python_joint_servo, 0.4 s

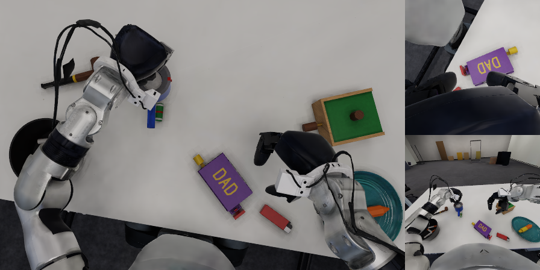R joints -109 -72 115 -23 57 28 16, 249 -88 181, -50 41 -76, 82 50 -27, 38, tips -20 57 120, -21 109 120, -53 46 56. L joints -45 46 -41 18 32 3 -32, 392 162 127, -3 5 -100, 83 -55 -6, 23, tips 7 69 123, 13 108 122, 51 52 62. Camera 234 20 751, 10 2 -99, 22 -98 0
right.servo_j([-1.908, -1.260, 1.999, -0.410, 0.995, 0.481, 0.273])
right.gripper.move(0.038)
right.move_thumb(-0.020, 0.057, 0.120)
right.move_index(-0.021, 0.109, 0.120)
right.move_middle(-0.053, 0.046, 0.056)
left.servo_j([-0.779, 0.803, -0.715, 0.312, 0.560, 0.045, -0.564])
left.gripper.move(0.023)
left.move_thumb(0.007, 0.069, 0.123)
left.move_index(0.013, 0.108, 0.122)
left.move_middle(0.051, 0.052, 0.062)

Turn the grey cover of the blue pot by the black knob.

right.gripper.move(0.044)
right.move_index(-0.021, 0.108, 0.120)
left.servo_j([-0.854, 0.827, -0.713, 0.567, 0.452, -0.516, -0.442])
left.gripper.move(0.000)
